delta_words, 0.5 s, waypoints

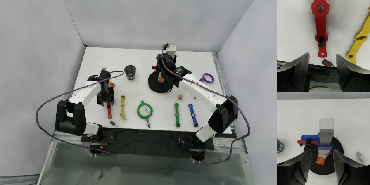R 157 678 552, 11 44 89, 99 -3 -10, 45. L -204 859 374, -1 99 10, 99 0 16, 52. Camera 930, 0 88 47, 100 0 0

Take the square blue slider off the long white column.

R right 3 down 4 away 18 ccw 1 open 1 L right 0 open 1
